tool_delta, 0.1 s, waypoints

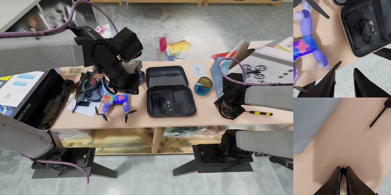R 392 541 293, 42 88 24, 54 -2 -84, 8. L -48 395 295, 29 94 17, 92 -22 -33, 26. Camera 558, 1 83 56, 100 -1 0

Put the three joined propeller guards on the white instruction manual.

R500500500500500501498 L520534541505501511501
